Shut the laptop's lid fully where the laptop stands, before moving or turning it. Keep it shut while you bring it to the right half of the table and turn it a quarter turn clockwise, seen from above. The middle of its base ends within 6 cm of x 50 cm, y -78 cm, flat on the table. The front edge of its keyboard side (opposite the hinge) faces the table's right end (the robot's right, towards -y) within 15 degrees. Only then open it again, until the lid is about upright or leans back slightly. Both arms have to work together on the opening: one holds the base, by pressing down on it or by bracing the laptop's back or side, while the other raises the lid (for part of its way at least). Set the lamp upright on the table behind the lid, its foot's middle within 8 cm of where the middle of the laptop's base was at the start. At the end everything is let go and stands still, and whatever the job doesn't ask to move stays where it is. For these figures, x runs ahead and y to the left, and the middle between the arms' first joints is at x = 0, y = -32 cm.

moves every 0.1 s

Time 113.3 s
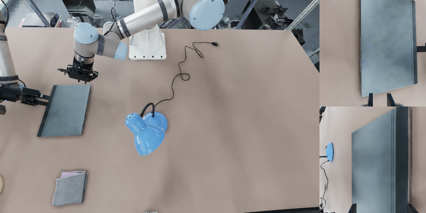C566 R356666329576564505436576497087 L394655356455589494411455496027

R505494500 L502509507499501500495
R506494500 L502508507499501500495
R506494499 L501508507
R506493499 L501508507
R507493499 L501508507
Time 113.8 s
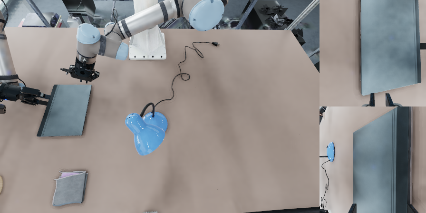C566 R357665329576564505436576497087 L395658358455589493411455497023

R507492499 L501509508
R507492499 L502509508500500500494
R507492499 L502509507500500500494
R506493499 L502509507500500500492
R506493499 L501509507
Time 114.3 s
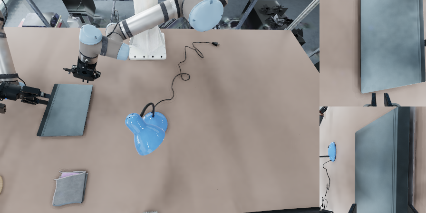C566 R359663329576564505436576497087 L395660360455589493411455497017

R505494499 L501509507500500500495
R504495499 L502509507
R502496499 L502510507
R500496498 L502510507
R498498498 L502510507
